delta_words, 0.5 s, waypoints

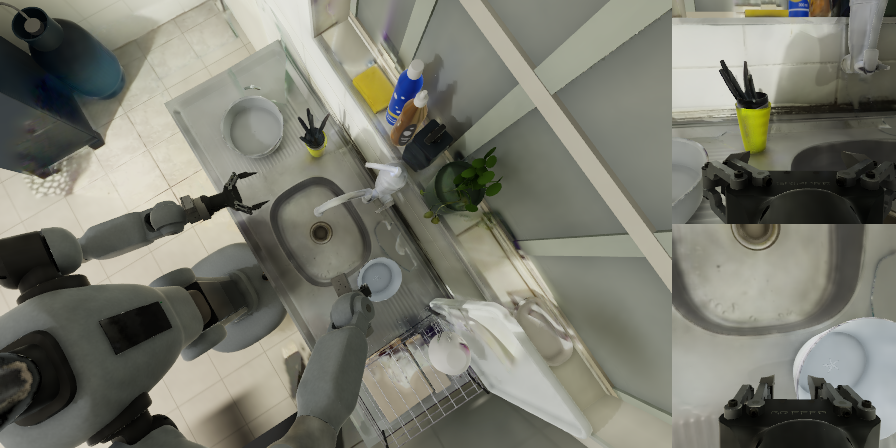R 80 964 -123, 15 99 7, 88 -17 44, 37. L -235 914 218, 88 25 40, 41 0 -91, 102. Camera 1042, 1 99 10, 100 -1 0

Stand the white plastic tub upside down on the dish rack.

R right 3 down 12 away 2 tipaway 0 close 1
